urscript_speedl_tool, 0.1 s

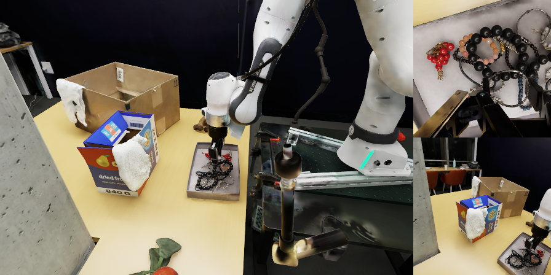R 42 609 733, 0 100 -1, -33 -1 -95, 47. Camera 683, 0 57 82, 100 0 0

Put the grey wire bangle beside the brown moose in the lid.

speedl(in_tool([0.031, 0.045, 0.017, 0.01, -0.01, 0.04]), a=5)
rq_move(235)
